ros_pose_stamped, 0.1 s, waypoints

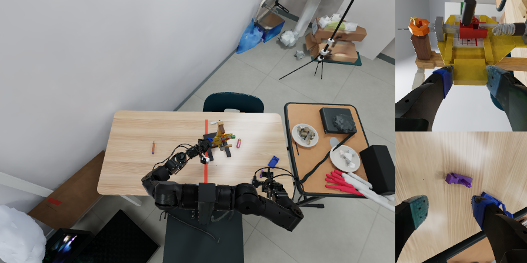R 194 -347 63, 50 2 -86, 86 2 50, 46. L 351 -30 225, 57 -82 0, -3 -2 -100, 34. Camera -160 24 1328, 46 2 -89, 4 -100 0
right_pose: {position: {x: 0.1939, y: -0.3465, z: 0.0631}, orientation: {x: 0.675, y: 0.690, z: 0.191, w: 0.177}}
right_gripper: {position: 0.0457}
left_pose: {position: {x: 0.3508, y: -0.0301, z: 0.2246}, orientation: {x: -0.221, y: 0.672, z: -0.679, w: 0.198}}
left_gripper: {position: 0.0340}

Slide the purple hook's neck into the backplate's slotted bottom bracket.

right_pose: {position: {x: 0.2178, y: -0.3500, z: 0.0652}, orientation: {x: 0.461, y: 0.865, z: 0.085, w: 0.181}}
right_gripper: {position: 0.0459}
left_pose: {position: {x: 0.3507, y: -0.0301, z: 0.2250}, orientation: {x: -0.223, y: 0.674, z: -0.676, w: 0.198}}
left_gripper: {position: 0.0003}
